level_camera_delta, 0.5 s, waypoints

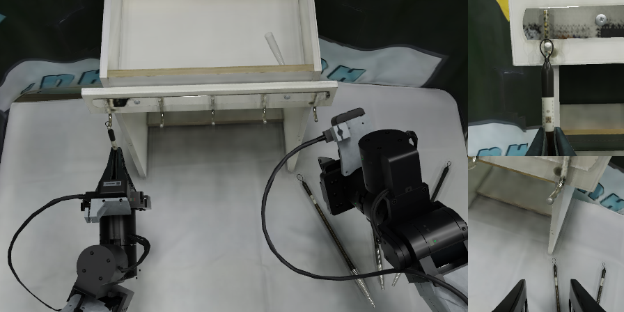R 150 742 310, -28 68 68, 92 -1 38, 31. L -191 794 339, -6 -25 97, 100 2 7, 7. Camera 1058, 0 92 39, 100 0 0

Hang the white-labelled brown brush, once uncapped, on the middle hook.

R529611487477496491501 L500501500499500500493
